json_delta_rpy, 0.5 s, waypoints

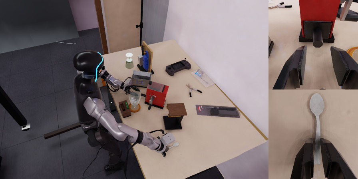R 330 -384 13, 59 -6 -81, 9 -99 14, 13. L 314 39 44, 73 -66 -21, -67 -74 0, 37. Camera 29 -636 965, 23 60 -77, 93 -36 0

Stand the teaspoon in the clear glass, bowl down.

{"right": {"position": {"x": -1.5, "y": -2.3, "z": -3.0}, "rotation": {"roll": -0.6, "pitch": 0.7, "yaw": -0.3}, "grip": 0.00}, "left": {"position": {"x": -0.7, "y": 0.3, "z": 0.0}, "rotation": {"roll": 0.0, "pitch": -0.1, "yaw": 0.0}, "grip": 0.47}}
